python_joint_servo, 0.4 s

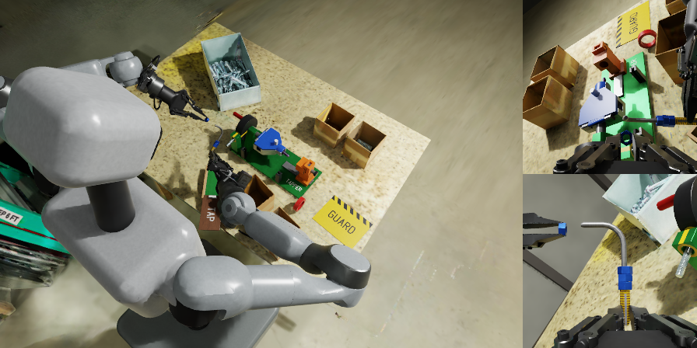R joints 2 49 -73 119 108 18 19, 393 172 131, 45 84 -31, 49 -52 -70, 10. L joints 107 0 -71 -112 -30 -9 48, 438 233 227, 37 -71 -60, -84 2 -54, 14. Camera -47 -406 1143, 41 33 -85, 63 -77 0
right.servo_j([0.027, 0.858, -1.276, 2.086, 1.883, 0.306, 0.325])
right.gripper.move(0.010)
left.servo_j([1.860, 0.003, -1.243, -1.953, -0.526, -0.153, 0.830])
left.gripper.move(0.014)

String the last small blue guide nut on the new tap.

right.gripper.move(0.000)
left.servo_j([1.868, 0.008, -1.233, -1.966, -0.519, -0.178, 0.794])
left.gripper.move(0.000)
